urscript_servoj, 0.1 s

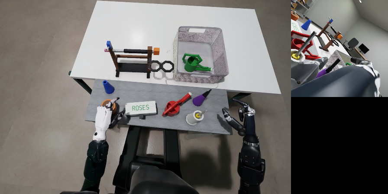R joints 3 -37 -9 -31 -1 2 2, 376 -265 202, 57 82 0, 59 -42 69, 46, tips -15 74 175, -17 140 183, -23 96 122, -42 99 120, -60 102 115. L joints 16 11 -2 -46 44 13 -4, 332 201 160, 74 -58 -34, 62 40 67, 60, tips -4 85 171, -7 159 180, 4 105 117, 24 109 118, 42 111 116. Camera 171 60 717, 36 6 -93, 13 -99 -1
servoj([0.0577, -0.6540, -0.1529, -0.5329, -0.0206, 0.0274, 0.0311]) # right
rq_move(133) # right
set_thumb([-0.015, 0.074, 0.175]) # right
set_index([-0.017, 0.140, 0.183]) # right
set_middle([-0.023, 0.096, 0.122]) # right
set_ring([-0.042, 0.099, 0.120]) # right
set_little([-0.060, 0.102, 0.115]) # right
servoj([0.2722, 0.1909, -0.0432, -0.8002, 0.7696, 0.2224, -0.0749]) # left
rq_move(94) # left
set_thumb([-0.004, 0.085, 0.171]) # left
set_index([-0.007, 0.159, 0.180]) # left
set_middle([0.004, 0.105, 0.117]) # left
set_ring([0.024, 0.109, 0.118]) # left
set_little([0.042, 0.111, 0.116]) # left

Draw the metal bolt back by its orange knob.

servoj([-0.1028, -0.7323, -0.1072, -0.4816, 0.0353, 0.1252, 0.1186]) # right
rq_move(140) # right
servoj([0.2831, 0.0661, -0.0919, -0.8243, 0.9586, 0.1701, -0.1319]) # left
rq_move(95) # left
